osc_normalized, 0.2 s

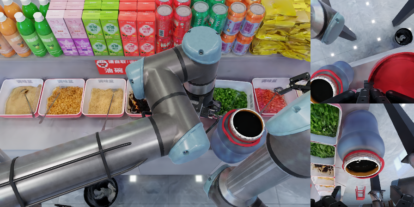R 375 -477 371, -16 75 -64, -98 -20 1, 88. L 315 -160 442, -1 -10 -99, 32 94 -10, 1. Camera 0 -36 1117, 46 0 -89, -1 -100 0

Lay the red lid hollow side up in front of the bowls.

[0.002, -0.011, 0.007, 0.000, 0.000, 0.000, -0.99, -0.009, 0.010, 0.003, 0.039, -0.002, -0.001, 1.00]
